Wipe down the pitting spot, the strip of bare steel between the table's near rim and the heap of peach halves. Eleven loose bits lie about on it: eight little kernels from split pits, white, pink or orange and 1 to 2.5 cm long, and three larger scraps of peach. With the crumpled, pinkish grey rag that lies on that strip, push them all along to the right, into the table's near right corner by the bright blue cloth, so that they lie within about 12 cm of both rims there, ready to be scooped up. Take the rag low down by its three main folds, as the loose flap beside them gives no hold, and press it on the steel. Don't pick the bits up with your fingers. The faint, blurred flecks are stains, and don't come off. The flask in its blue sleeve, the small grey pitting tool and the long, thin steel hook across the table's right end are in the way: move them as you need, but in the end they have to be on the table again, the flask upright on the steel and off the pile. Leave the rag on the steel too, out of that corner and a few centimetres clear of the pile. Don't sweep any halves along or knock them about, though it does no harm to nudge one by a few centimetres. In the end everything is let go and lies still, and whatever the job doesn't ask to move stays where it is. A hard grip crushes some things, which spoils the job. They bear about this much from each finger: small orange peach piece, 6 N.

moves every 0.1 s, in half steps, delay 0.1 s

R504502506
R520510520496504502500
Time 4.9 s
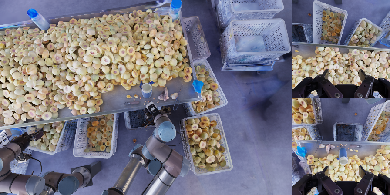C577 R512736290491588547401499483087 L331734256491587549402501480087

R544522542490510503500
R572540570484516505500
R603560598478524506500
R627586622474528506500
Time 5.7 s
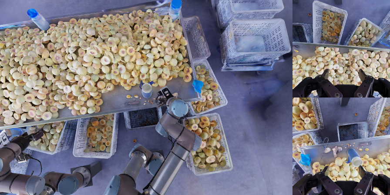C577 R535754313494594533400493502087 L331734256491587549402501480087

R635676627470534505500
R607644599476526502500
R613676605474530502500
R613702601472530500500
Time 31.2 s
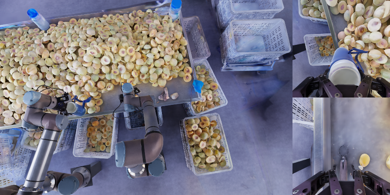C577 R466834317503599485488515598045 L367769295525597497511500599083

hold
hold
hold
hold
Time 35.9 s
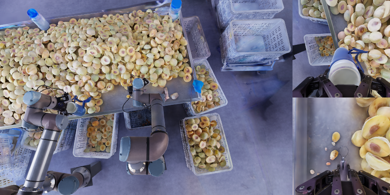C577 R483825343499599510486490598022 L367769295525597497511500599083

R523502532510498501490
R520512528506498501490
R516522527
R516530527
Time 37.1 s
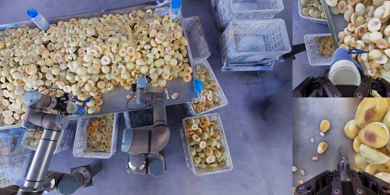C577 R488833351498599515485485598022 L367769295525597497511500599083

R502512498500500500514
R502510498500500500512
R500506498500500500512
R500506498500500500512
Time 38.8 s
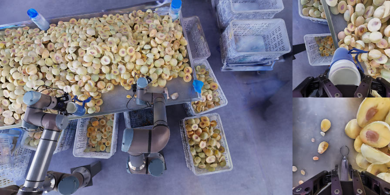C577 R488832350498599515485485598034 L367769295525597497511500599083

R505454486
R506458479500502500540
R508462473500502502540
R509464469498504502540
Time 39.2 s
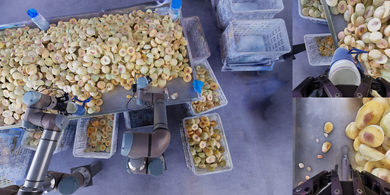C577 R489826348498599515485485598034 L367769295525597497511500599083

R511466465498504502540
R513466465498504500540
R513470467498504500528
R512476471498506500514
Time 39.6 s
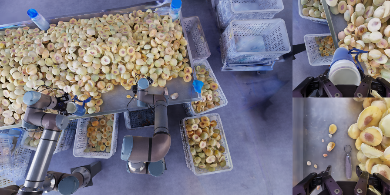C577 R490823344498599514487485598074 L367769295525597497511500599083

R512480475498508500514
R510484477498508500507
R510486479498508500500
R508488481498508500500
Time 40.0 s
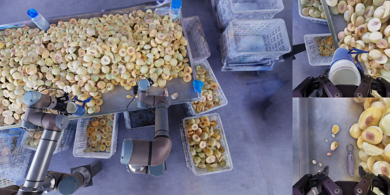C577 R492820341498599513490486599087 L367769295525597497511500599083

R509490485498506500500
R507492485498506500500
R507492487
R505494490498504500500
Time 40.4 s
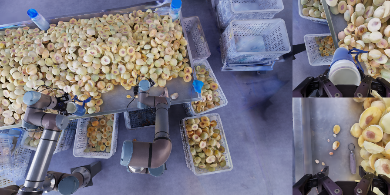C577 R493819339498599513492487599087 L367769295525597497511500599083

R505494490498504500500
R505494492
R505494492498504500500
R505494492
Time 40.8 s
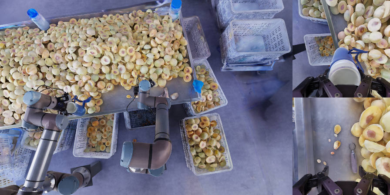C577 R493819338498599512493488599087 L367769295525597497511500599083

R503494492498504500500
R503494492
R503494494
R503494494498504500500
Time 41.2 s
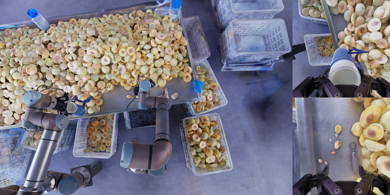C577 R494818337498599511495489599087 L367769295525597497511500599083

R503496494
R503496494
R503494494500504500500
R503494494
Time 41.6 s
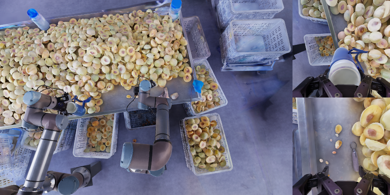C577 R494818336498599510496490599087 L367769295525597497511500599083

R503496494
R502496496
hold
hold
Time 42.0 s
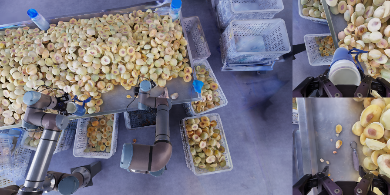C577 R494817335499599511497489599087 L367769295525597497511500599083

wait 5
R504502500498504500500
R512502501498512500500
R524504502496524502500
R540506503496540502500
R556508503494556504500
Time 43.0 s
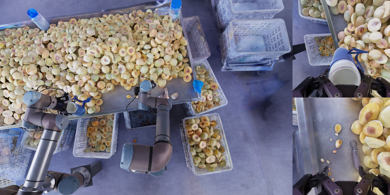C577 R496818335499600510504490599087 L367769295525597497511500599083

R570510502494570504500
R582512501494584504500
R592512498492594505500
R600512496492602505500
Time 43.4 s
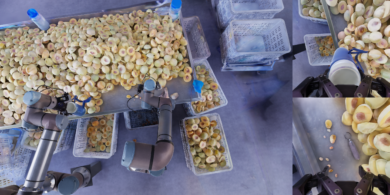C577 R503818335499600508529493595087 L367769295525597497511500599083

R606514493492606505500
R608514491492608505500
R607514489492608505500
R603512487492606505500
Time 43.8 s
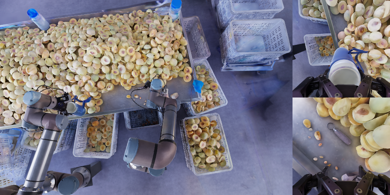C577 R517820335500600504571497570087 L367769295525597497511500599083

R595512486492600503500
R587512487494590502500
R575510488494578502500
R561508489496564502500
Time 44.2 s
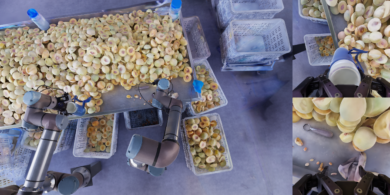C577 R529821333500600501593499536087 L367769295525597497511500599083

R546506492496548500500
R530504495498530500500
R516504499498518500500
R508504499498508500500
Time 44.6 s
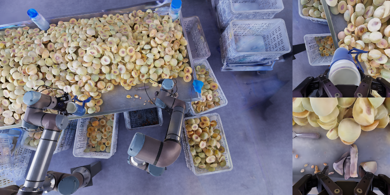C577 R534822332500600500598500518087 L367769295525597497511500599083

R504502500
hold
hold
hold
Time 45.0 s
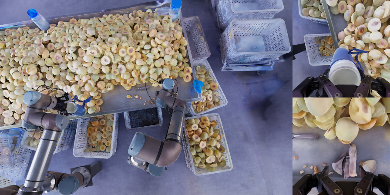C577 R534822332500600500599500517087 L367769295525597497511500599083

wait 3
R500532502
R500590502502496500500
R500620500
R500606498
R500576496
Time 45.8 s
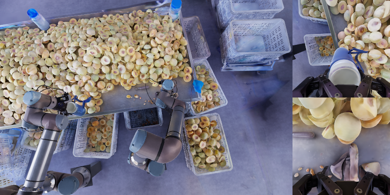C577 R534832332500600500598500518087 L367769295525597497511500599083

R500544496
R500522496
R498510498
R498506498
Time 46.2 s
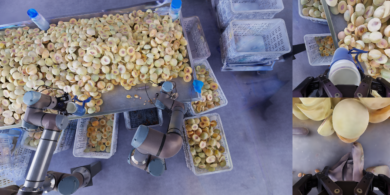C577 R535837332500600500598500518087 L367769295525597497511500599083

hold
hold
hold
hold
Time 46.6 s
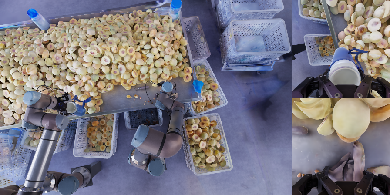C577 R534837332500600500598500518087 L367769295525597497511500599083

hold
hold
hold
R500498500500500500486
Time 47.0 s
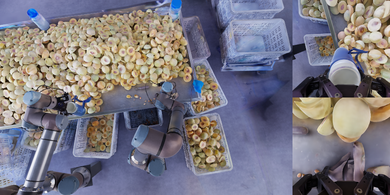C577 R534837332500600500598500518087 L367769295525597497511500599083

R500498500500500500486
R500498502500500500486
hold
R502498502500500500495
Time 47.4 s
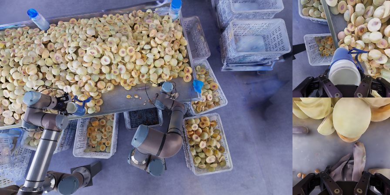C577 R534837332500600500598500518076 L367769295525597497511500599083

hold
hold
hold
hold
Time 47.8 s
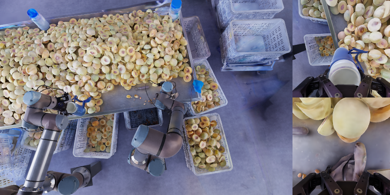C577 R535837332500600500598500518076 L367769295525597497511500599083

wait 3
R500488498
R500476498
R500464496
R500456498
R500452498
R500450498
